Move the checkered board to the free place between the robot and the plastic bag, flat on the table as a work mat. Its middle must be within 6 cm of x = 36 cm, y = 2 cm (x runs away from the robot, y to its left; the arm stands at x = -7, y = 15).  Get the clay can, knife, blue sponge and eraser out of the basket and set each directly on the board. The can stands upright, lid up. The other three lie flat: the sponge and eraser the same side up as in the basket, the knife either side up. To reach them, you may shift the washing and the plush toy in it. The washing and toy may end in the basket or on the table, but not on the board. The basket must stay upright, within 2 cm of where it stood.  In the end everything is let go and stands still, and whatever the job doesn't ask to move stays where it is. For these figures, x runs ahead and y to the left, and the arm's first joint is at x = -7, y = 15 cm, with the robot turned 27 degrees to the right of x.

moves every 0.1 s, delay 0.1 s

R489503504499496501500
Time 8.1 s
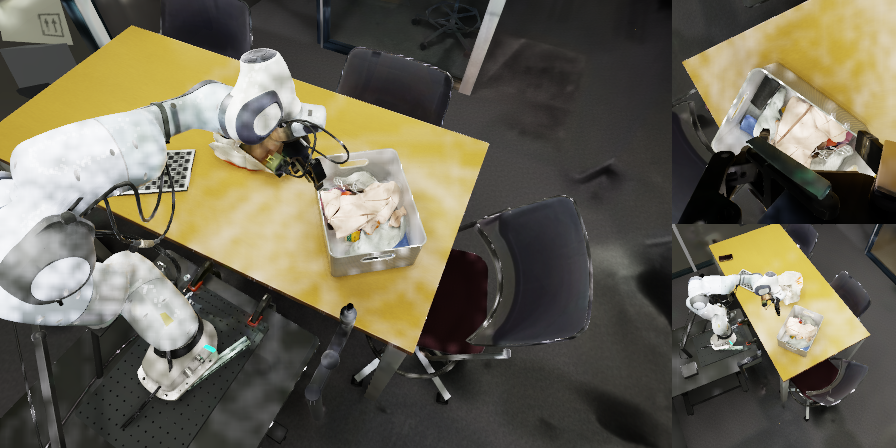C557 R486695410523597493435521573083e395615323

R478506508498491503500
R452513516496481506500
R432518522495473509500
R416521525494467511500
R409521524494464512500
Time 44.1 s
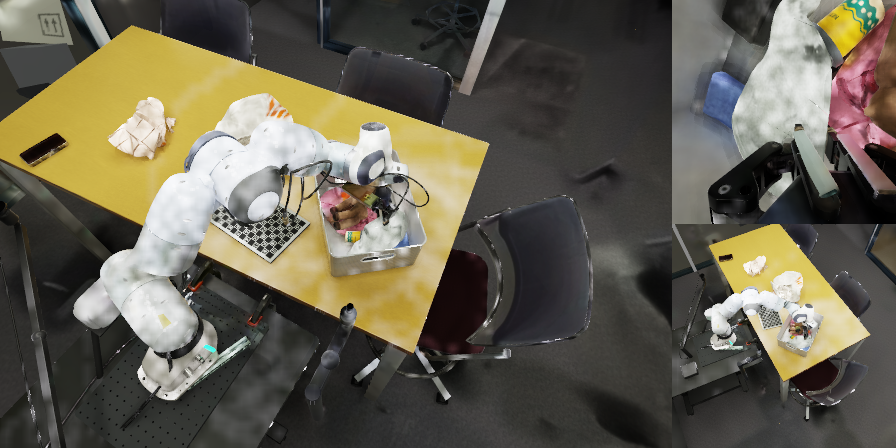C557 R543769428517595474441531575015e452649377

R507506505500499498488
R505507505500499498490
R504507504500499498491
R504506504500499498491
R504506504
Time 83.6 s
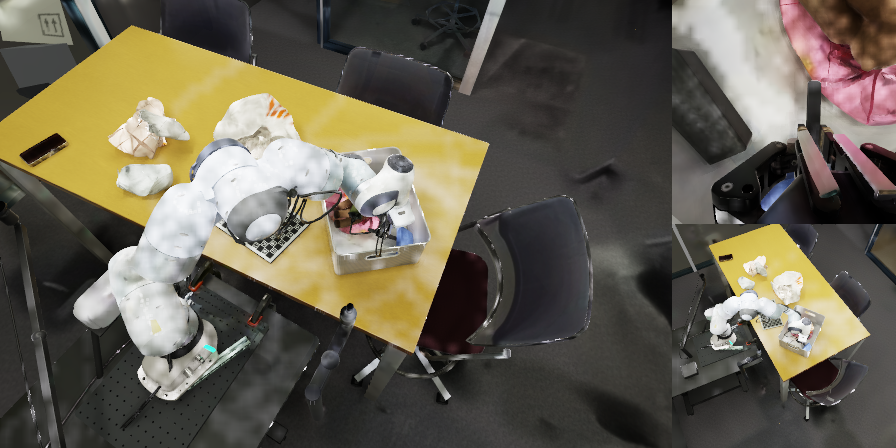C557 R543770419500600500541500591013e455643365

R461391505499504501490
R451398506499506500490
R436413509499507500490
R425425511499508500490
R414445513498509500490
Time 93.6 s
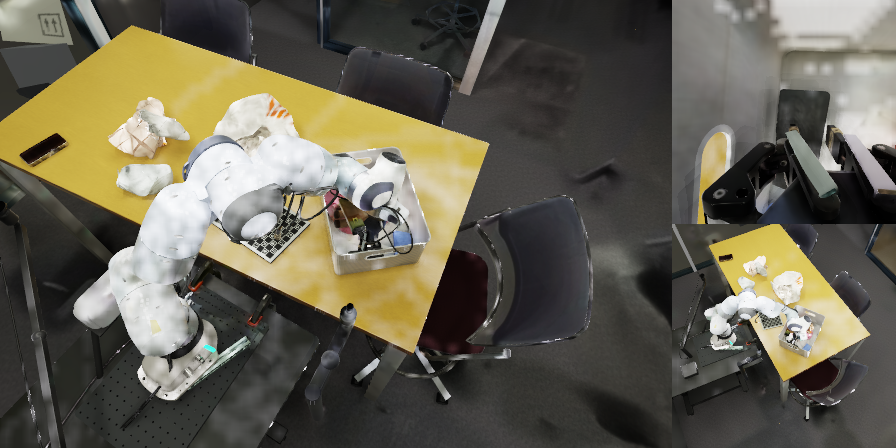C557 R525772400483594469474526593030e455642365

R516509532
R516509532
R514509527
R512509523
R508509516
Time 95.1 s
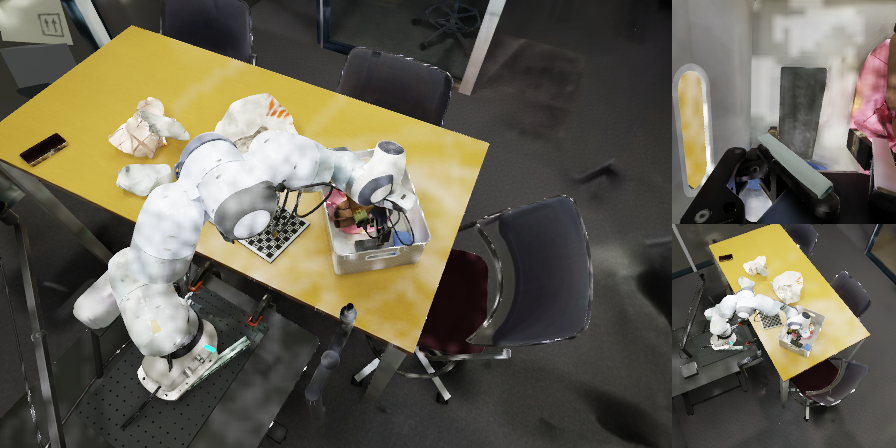C557 R535765411500599485478515596069e452639364

R492495492498502497500
R496497494498502497500
R498497495498502497500
R499496496498501498500
R499496497
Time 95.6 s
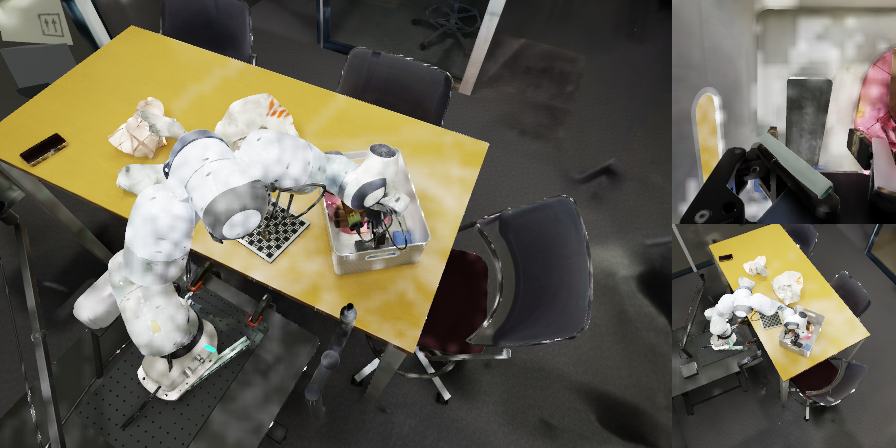C557 R533764409502599485480515597069e449635362

R500497499
hold
hold
hold
hold
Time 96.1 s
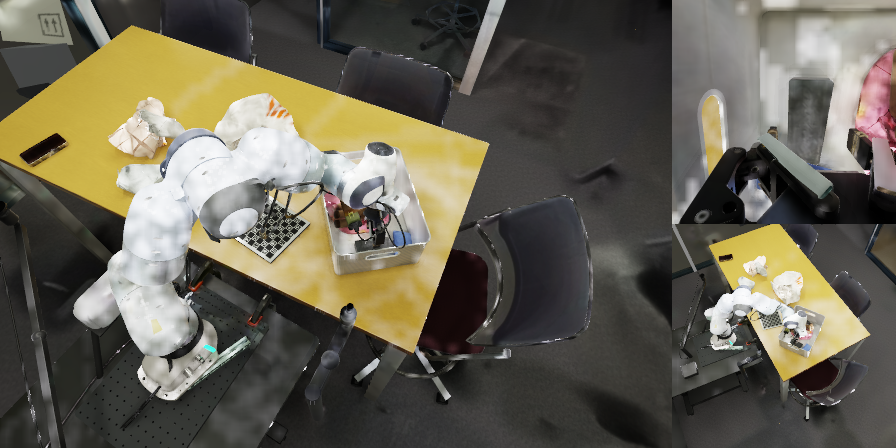C557 R533763409503599484480516597069e448635362

R502510499499501500500
R504519499499502501500
R505529498
R507537499500502500500
R509538501
R509535501
R508527503
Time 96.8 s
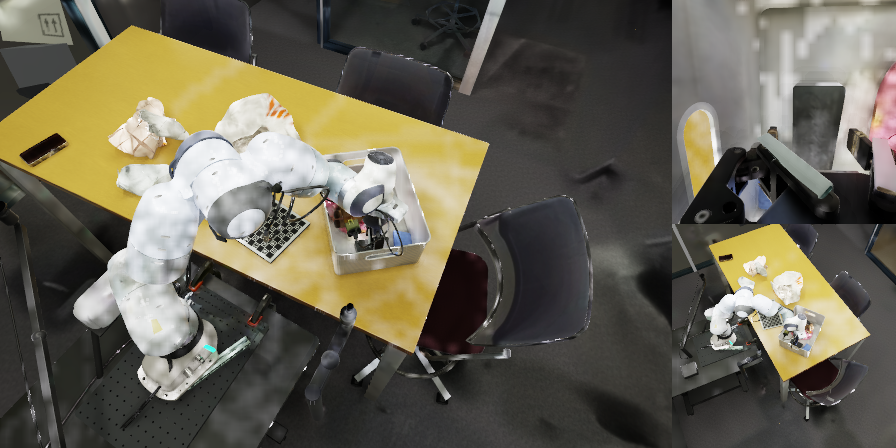C557 R533771406502599483483517597069e451637363

R508519504
R508512505
R508508505
R508506505501500499460
R508506505501500499460
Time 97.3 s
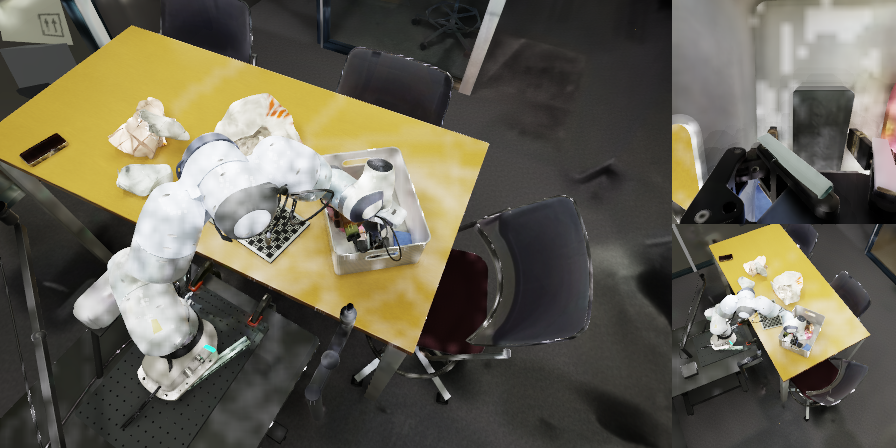C557 R533776406502599483483517597068e453640364

R508506505501500499460
R508506505501500500460
R507506504501500500460
R506506503500500500460
R504506502500500500460
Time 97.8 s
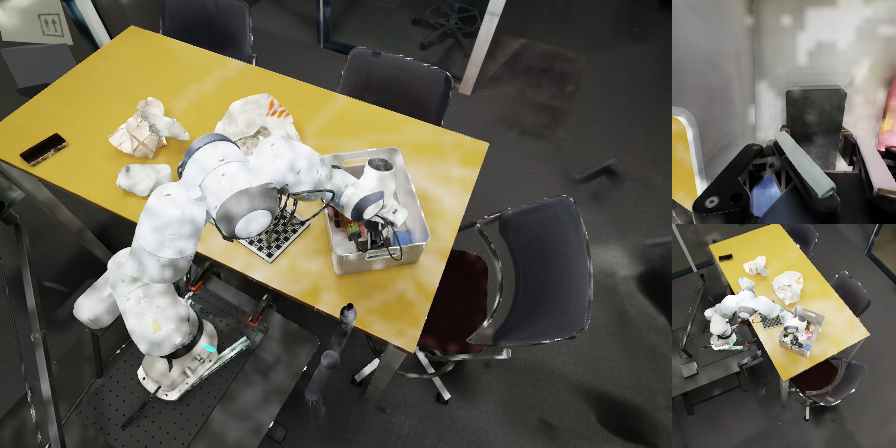C557 R534776407503599483483517597047e453640365

R502505501
R501505501
R501505500
R501505500
R501505500
R500505500
R500505500
R500505500
R500505500
R500505500
R500505500
R500505500
R500493500
R499480501
R495453502500501501490
R490426502
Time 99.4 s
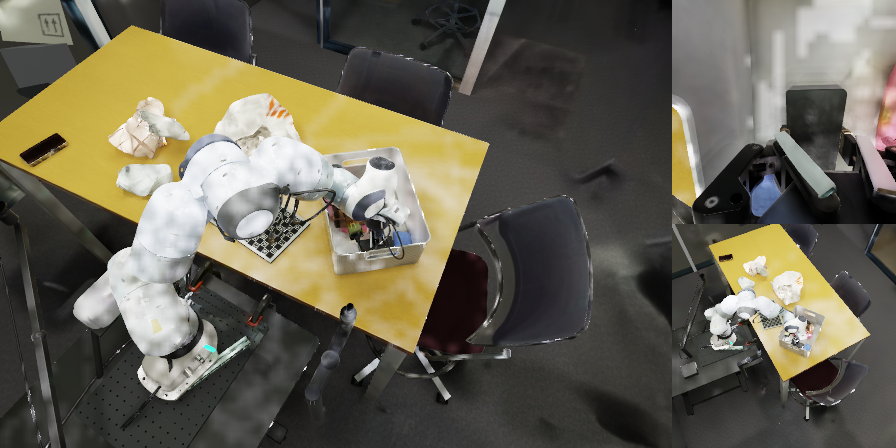C557 R535776408503599484483516597047e453641365

R478405504500506502490
R467394506501509502490
R450398508502513502490
R437406509502516502490
R420423509502518503490
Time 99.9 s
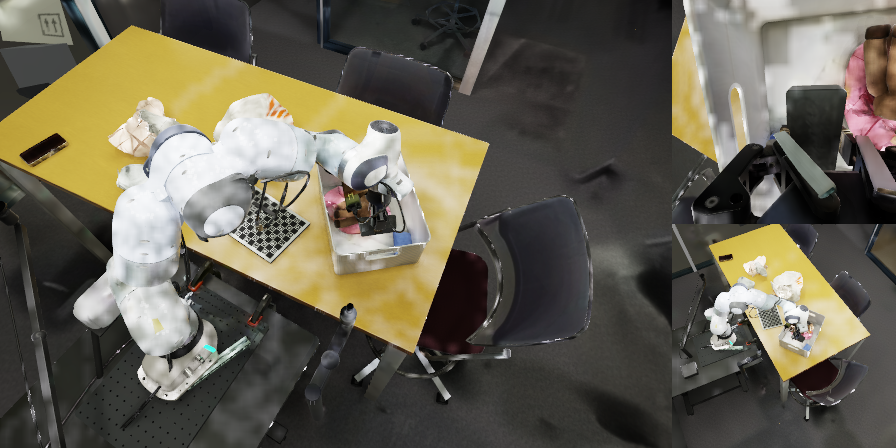C557 R532744411504599483492517598047e441629359

R408438509501519503490
R397458509501520503490
R391474508501521503490
R389492506501521503490
R389504504501521502490
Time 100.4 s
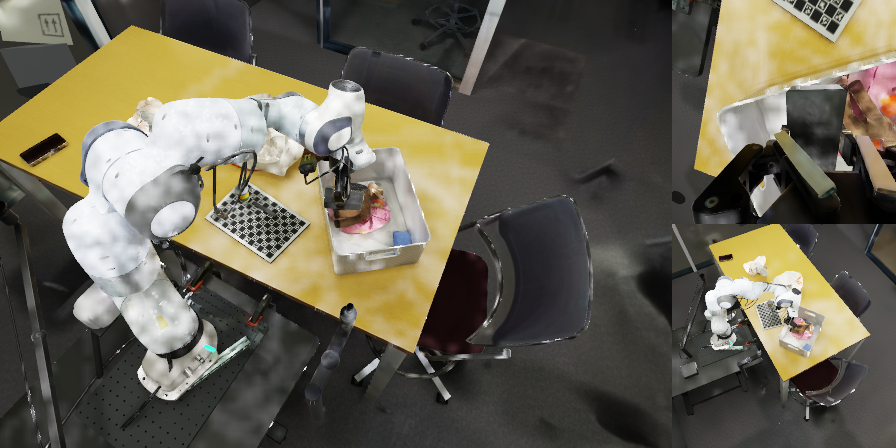C557 R503725419499599484517516597047e423619350

R392516502501521502490
R395523502501521501490
R401532502501521501490
R405538501501521501490
R412542500501519500490
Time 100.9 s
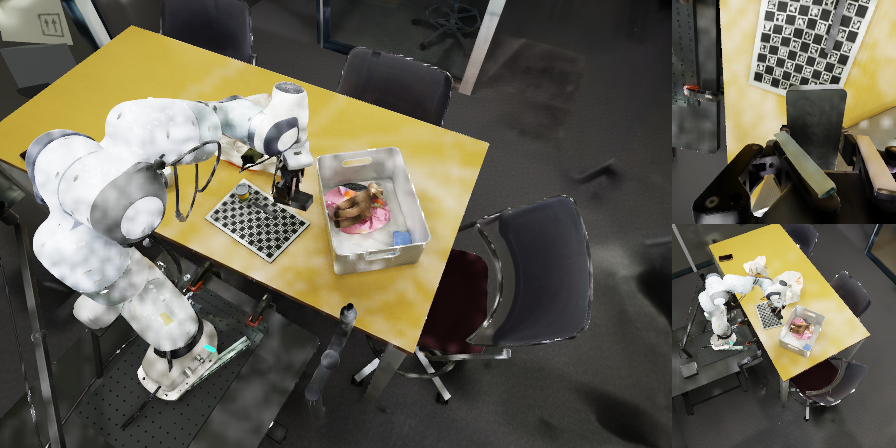C557 R467733425494598484541517590047e412616345

R418545500501517500490
R428545499501514500490
R435545499501513501490
R445545499501509501490
R452546500501506502490
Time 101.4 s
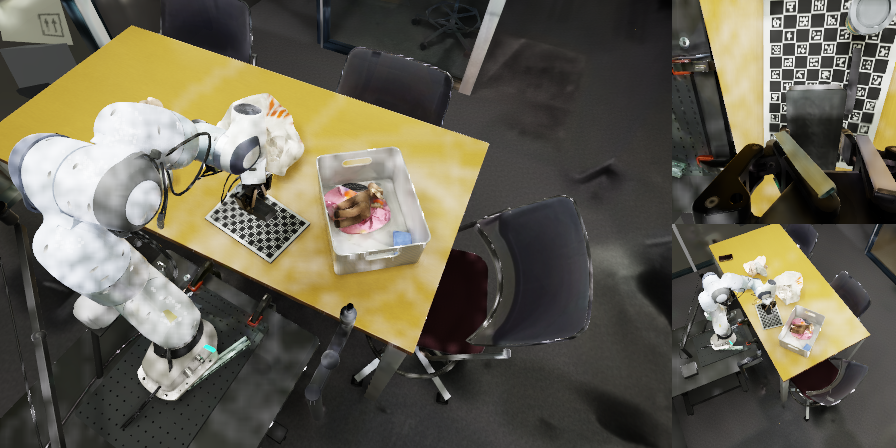C557 R439751427492599486557516581047e409616347

R460544500500503502490
R465542500500502502490
R473538499
R479534498
R487528497
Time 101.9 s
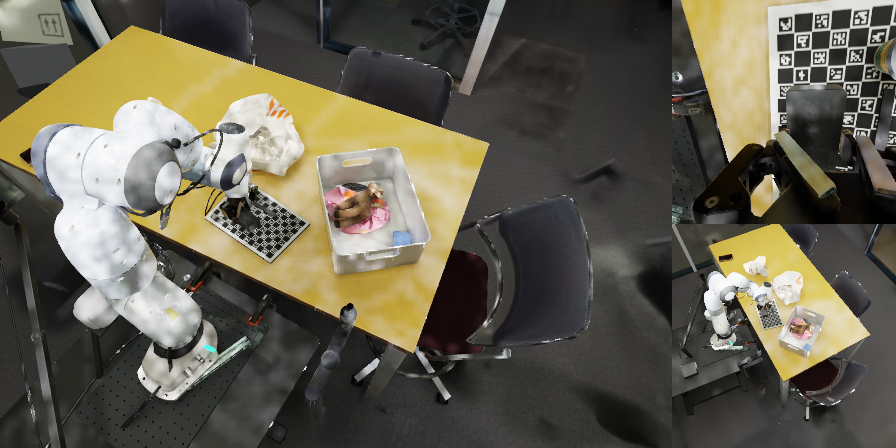C557 R426767429490599487559517579047e412618356

R491524496
R494517496
R496511496
R497505496
R498501496
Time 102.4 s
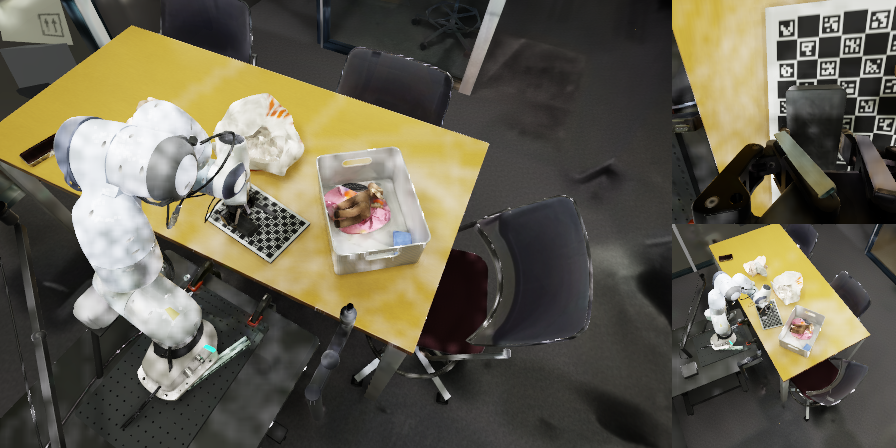C557 R423775429489599486559517579047e416621363

R498500496500500499523
R498500496500500499523
R498500496500500500523
R498500496500500500516
R499499497500500500507
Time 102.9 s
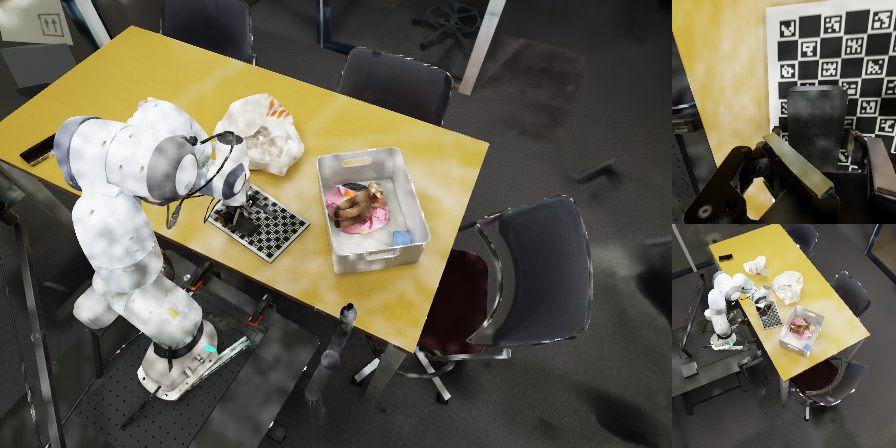C557 R423775429490599486559517579066e416621363

R500499498
R500498499
R500498499
R500498500
R500498500
R500498500
R500498500
R500498500
R500498499
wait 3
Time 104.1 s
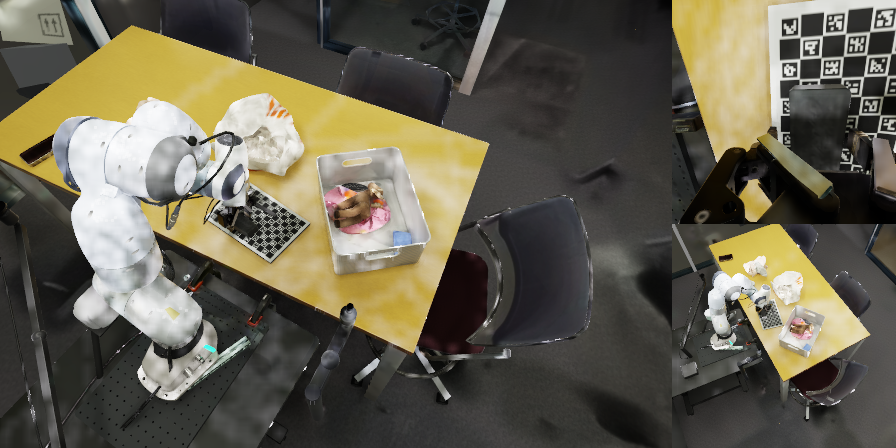C557 R423775428490599487559517579070e416621362

hold
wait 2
R502488501
R504477501
R519454499500501500500
R534435497500501499500
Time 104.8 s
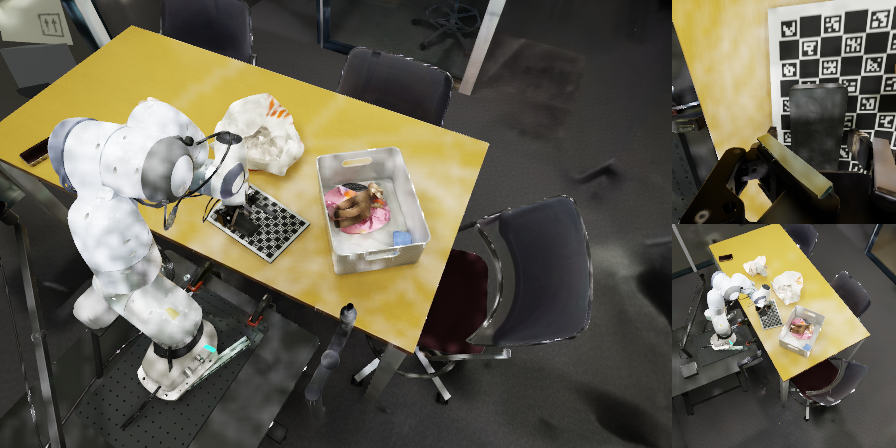C557 R423772428490599487561516578070e414620359

R554427493501505497492
R567427490502508496492
R577436486503512495488
R581446484504515494494
R586456483504517493488
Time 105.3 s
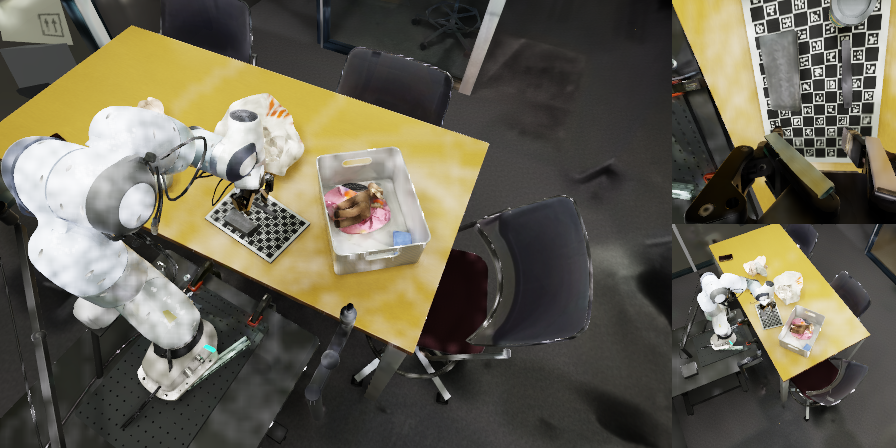C557 R441750427494599490569511572060e407615344

R589464482504518493493
R592471482504520492488
R594476482504521492494
R596482484505523492489
R598487486506523492494
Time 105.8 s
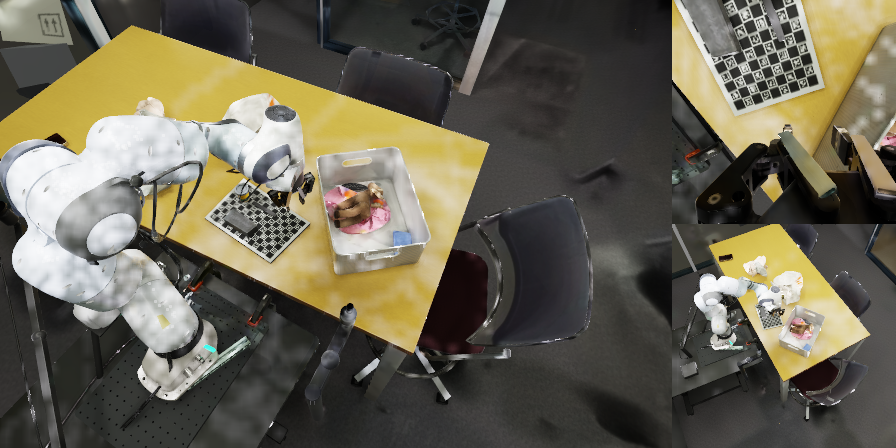C557 R476734419503600500586497550041e406614338

R601496487506523493491
R603504488506523494500
R605514489506522495500
R605521490506521495500
R603533491506519496500
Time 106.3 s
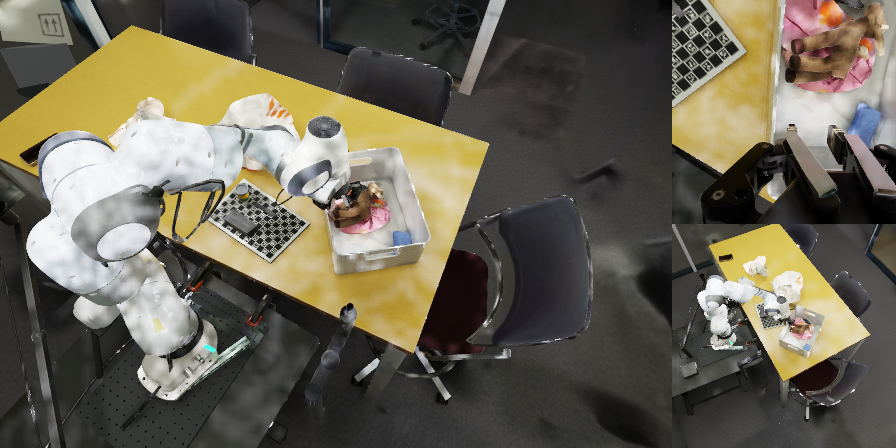C557 R510730412514599509596485522033e416616341

R601542493506518497500
R594557496505513499500
R588569498503509500500
R571576501501504500500
R557580503
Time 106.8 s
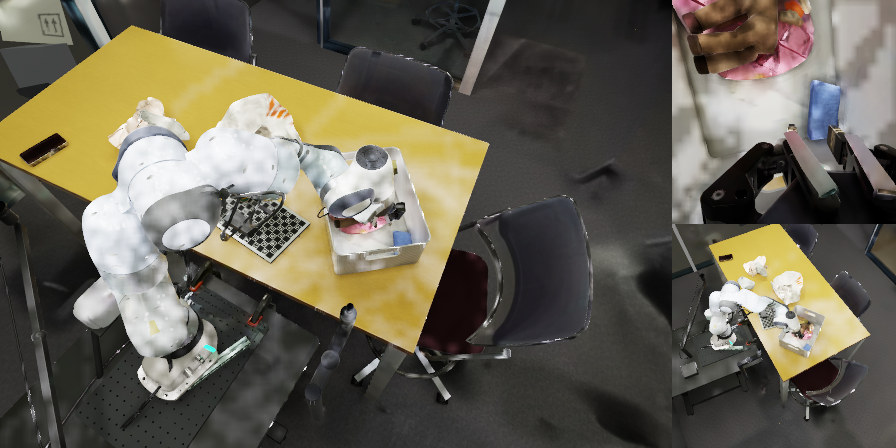C557 R540743408520597514598480501033e436624350

R540567504
R528553505
R520533503
R515519502
R512511500
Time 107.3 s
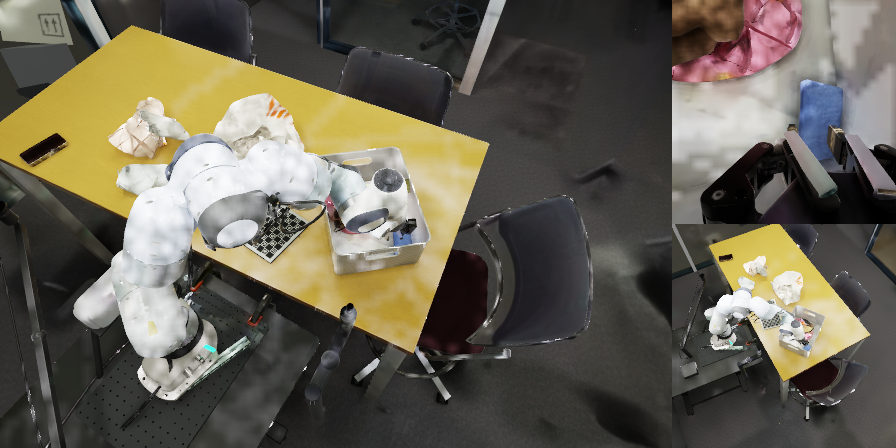C557 R550762409520597513598480499033e450634358

R510509499
R508510499
R507511498
R507511498
R506509498
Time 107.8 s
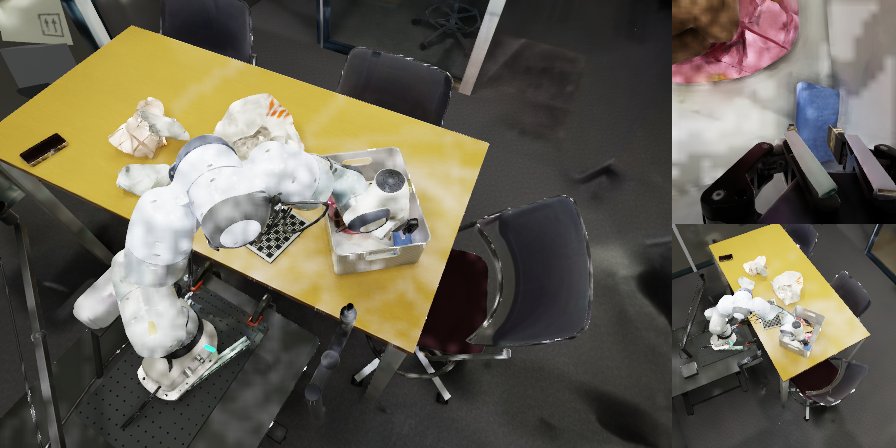C557 R551762410520597514598480501033e451635358

R504505499
R502501500
hold
R499498500
R498498500
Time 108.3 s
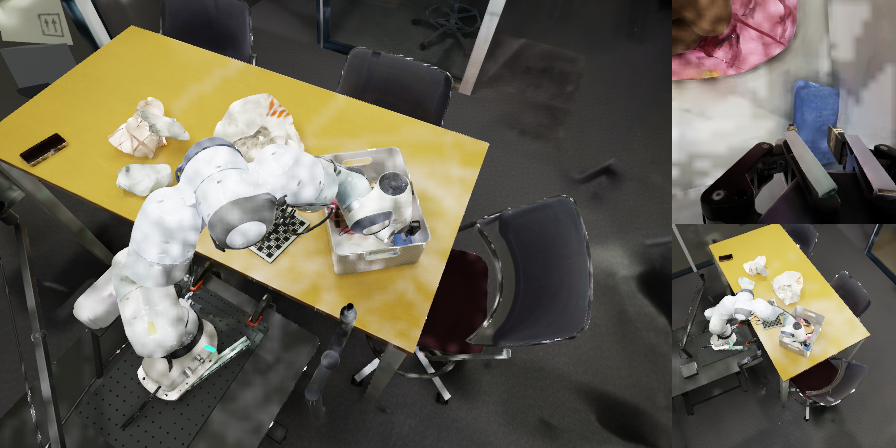C557 R553765409519597514598480502033e453637359

R498498499
R498499499
R498499499
R498499499
R498499499
R498499499
R498499499
R498499500
R498499500
R498499500
R498499500
R498499499
R500507498495503498500
R502515496490506495500
R504524497488507494506
R507531500489506493506
R510536502493504495500
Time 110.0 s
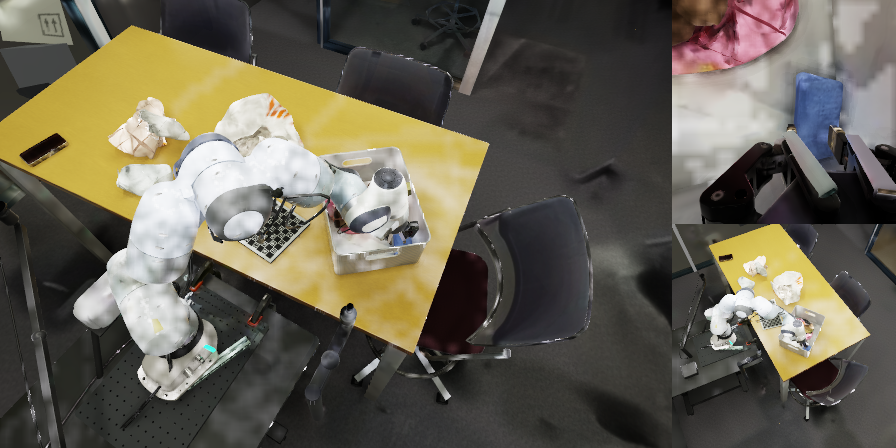C557 R552767408522597505597477500036e452638363

R514537501496503496500
R515531501498502496500
R516524502499502496500
R514516504500501497500
R512511505
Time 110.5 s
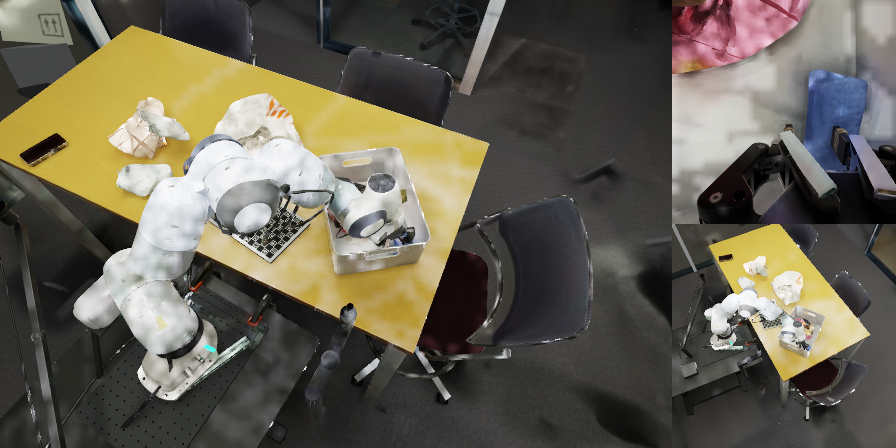C557 R553776407525597500597475499039e453643368

R510510504
R510511504
R503511504
R495510504
R485510504
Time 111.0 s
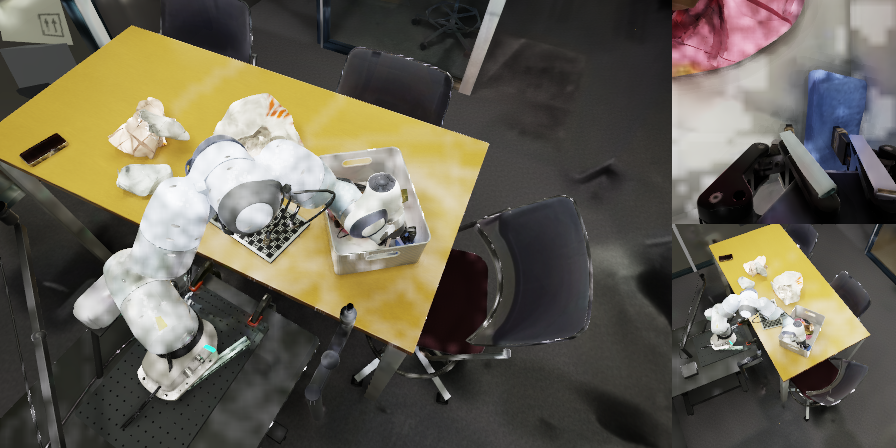C557 R554776408526597500597474499039e454644369

R476509504
R468509504
R460508503
R455507501
R453506499
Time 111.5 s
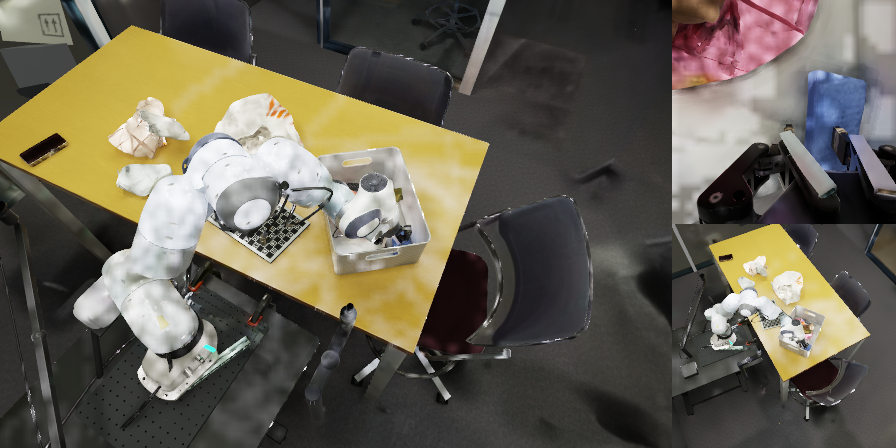C557 R550777410529596501596471499039e452643370

R452506497499501502500
R452506496498501502500
R457506495498501503500
R462506494499501503500
R471506493499501503500
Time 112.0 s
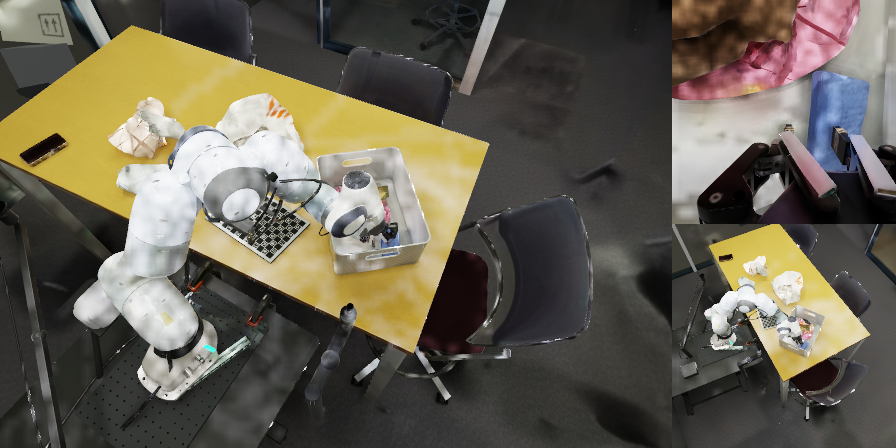C557 R541777412529596501596471499039e447640371

R477506492
R481496492
R483486492
R493477495499501511523
R504469497499501520523
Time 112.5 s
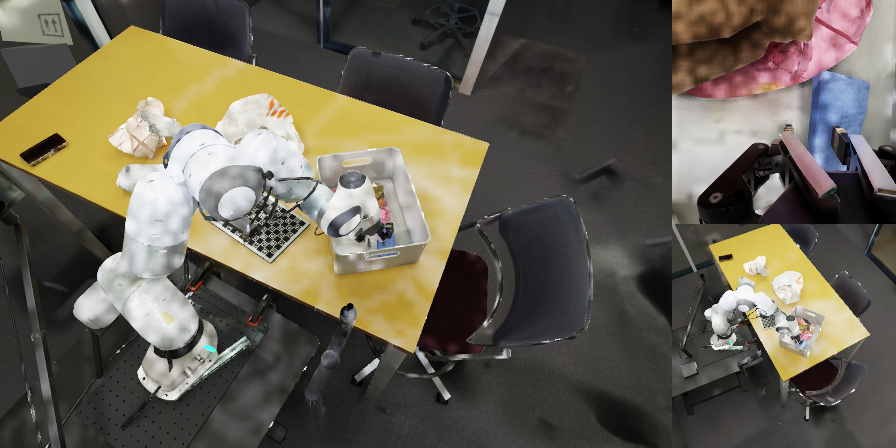C557 R537776411527596500596473498040e446638370

R516467502501500525538
R525469506502499525528
R519480507503498518520
R511493509503497511510
R503504510502497506500
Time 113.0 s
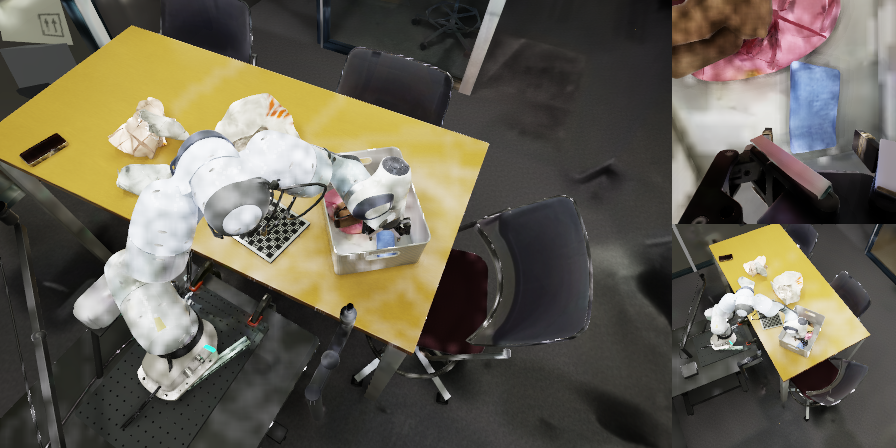C557 R543766409503600499600497496079e450638365

R497507510501497504500
R496504508501497503500
R497501506502498503500
R499498504502498502500
R500498501
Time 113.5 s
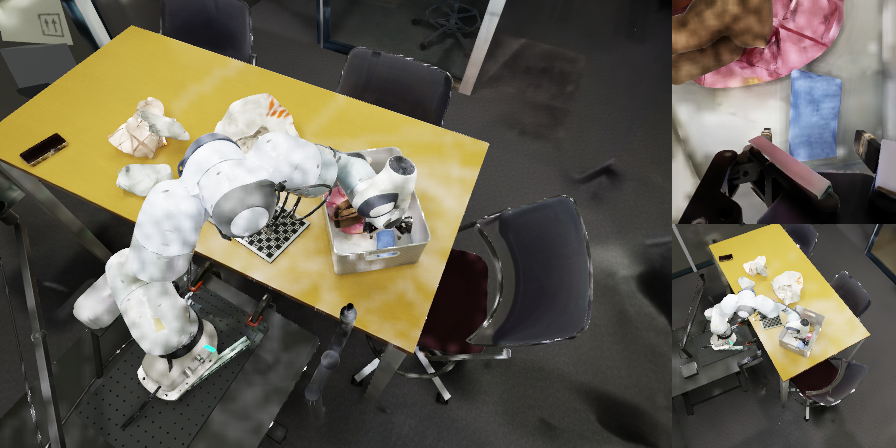C557 R543768412500600500600500498080e452640365

hold
hold
hold
hold
hold
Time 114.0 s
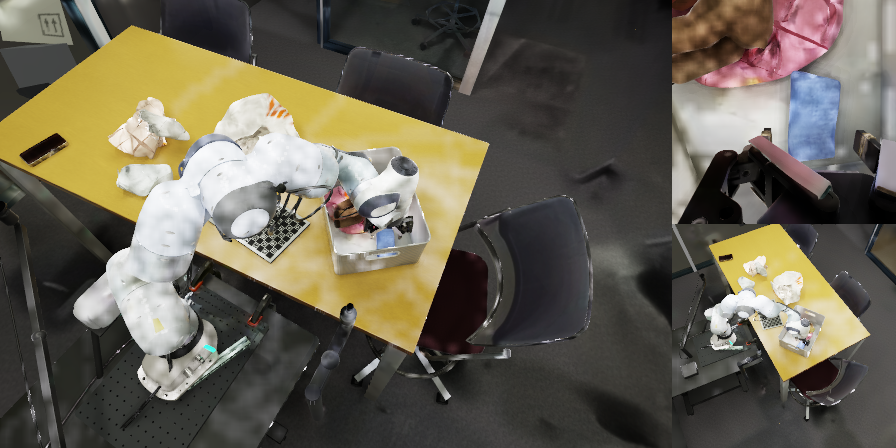C557 R543767412499600501600501499080e453641365

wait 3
R502509499
R505518499
R507527499
R509533500
R510532502
R510529503
R509520504
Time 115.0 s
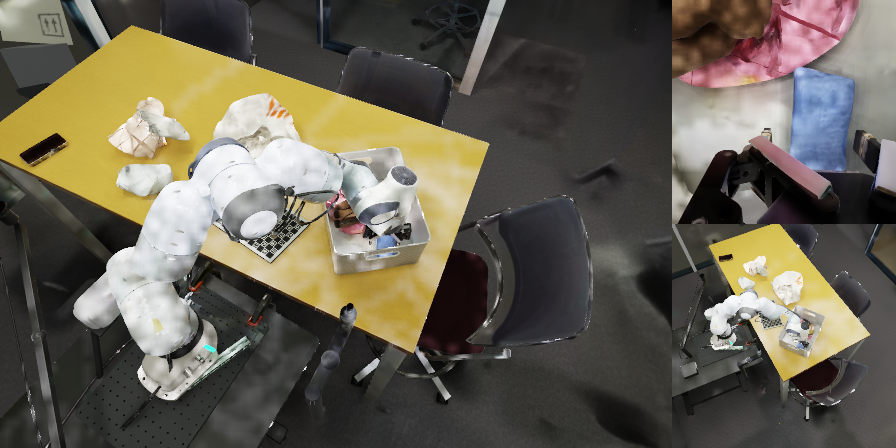C557 R543776410497600500600503498080e456644367

R508513504
R508506504
R507502504
R507501503
R506501503
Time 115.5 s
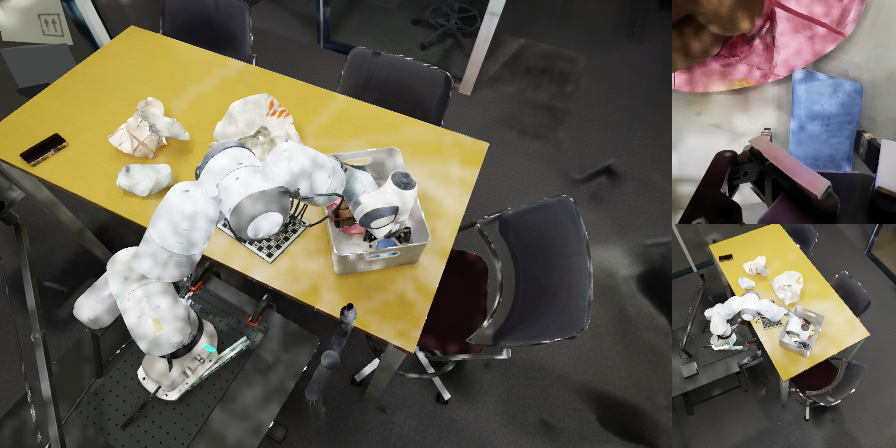C557 R543781411497600500600503498080e458647368

R506501503501499498460
R506501503501499498460
R505501502500499498460
R503501502500500499460
R500503501500500500460
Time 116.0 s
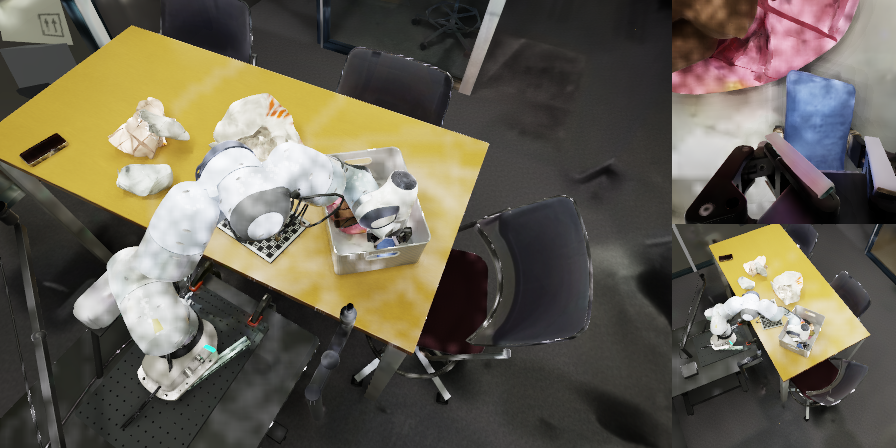C557 R545780411499600501600501499059e458647368

R500503500500500500460
R500503500500500500460
R500503500500500500460
R500503500
R499503500
R499503500
R499503500
R499503500
R499503500
R499503500
R499503500
R499503500
R499503500
R499503500
R499503500
R499491500
R498480500
R492453501499496500490
R485427501499492500490
R470407501499478501490
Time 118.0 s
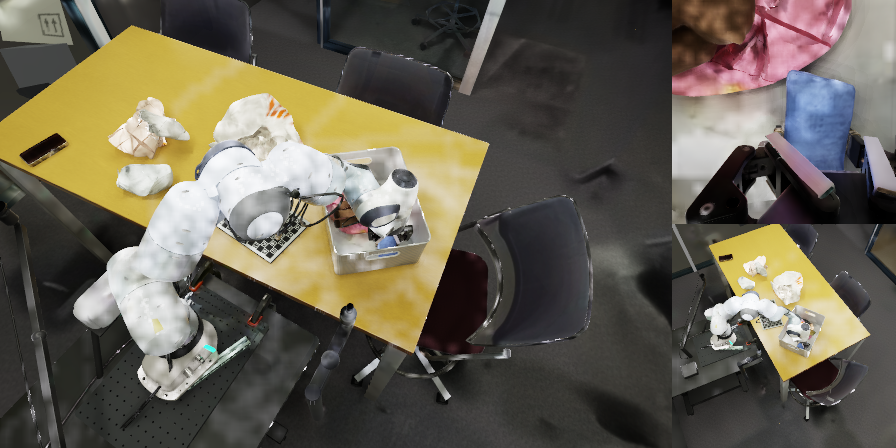C557 R546779412500600501600500499058e458647368

R456397499498466501490
R440403496498455501490
R430414493498450501490
R422430492497447500490
R419442491497445500490
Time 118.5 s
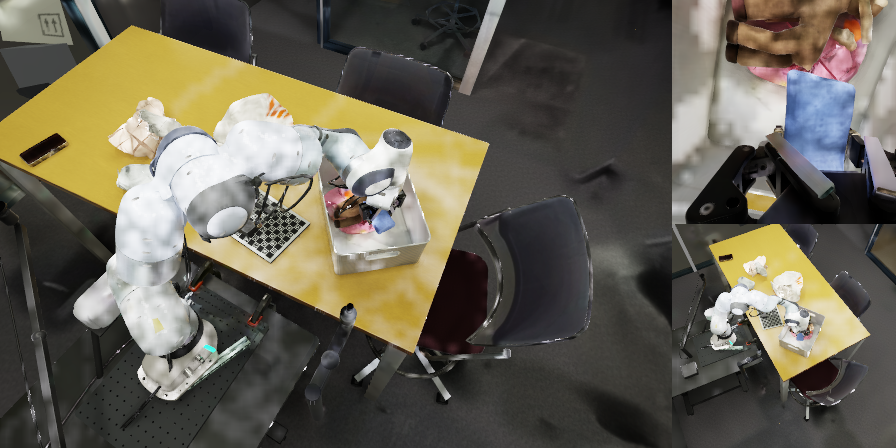C557 R534746418499600502589500546058e443630359

R417455490497444499490
R417462490497444499490
R417472489497444499490
R417479488497445499490
R417489488497445499490
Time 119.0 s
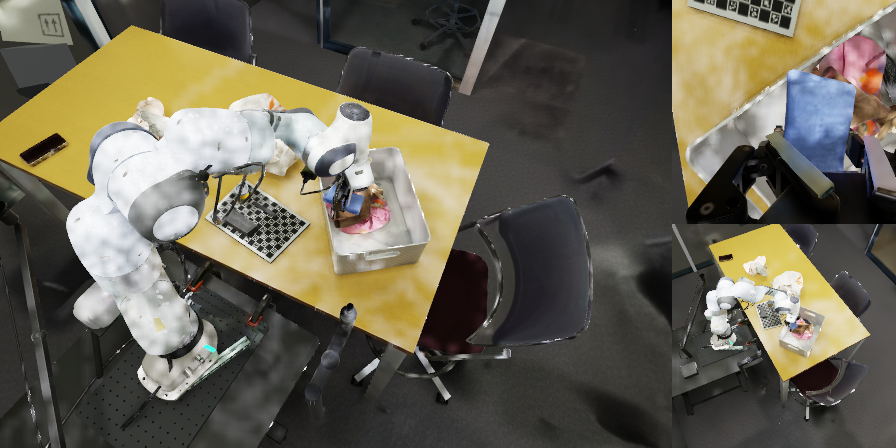C557 R508733422498600502536499593058e425619350

R418497489498445498490
R420509489499444498490
R423520491500444497490
R429534491500447497490
R435543491500449497490
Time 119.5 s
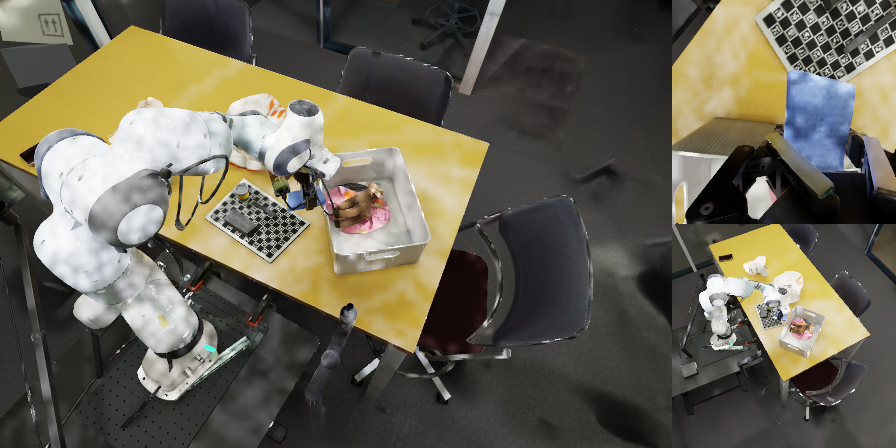C557 R479737425497600499465500594058e414616344

R447550490500455498490
R458553490500460498490
R472553491500473498490
R480554493499483498490
R487550494499491498490
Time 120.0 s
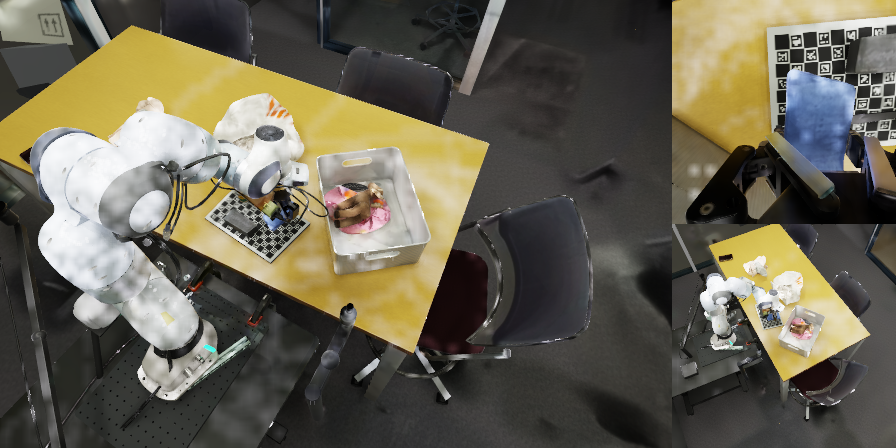C557 R460757425498600499424499565058e414617348

R491546496499495498490
R495539497
R496533497
R498525497
R500518497
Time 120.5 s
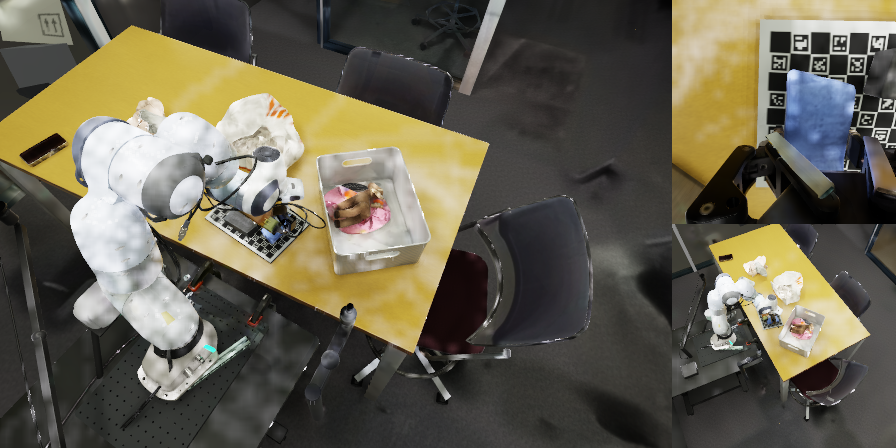C557 R457774424498600499419499559058e422621358

R502512497500503498490
R503508498500503498490
R503503498499503498490
R503501498499502498490
R503501497499502498522
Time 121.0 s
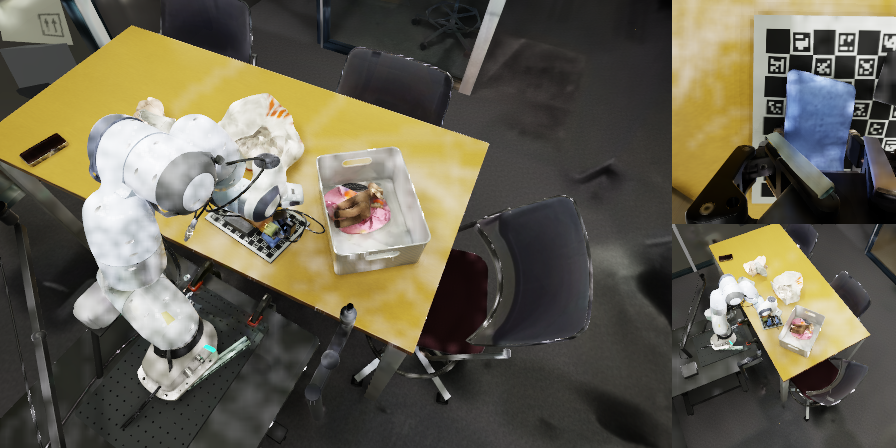C557 R456779424498600500419499559058e425623362

R502501497499502498522
R502501497499502498522
R502500497499502498515
R502498498499502498506
R501497499
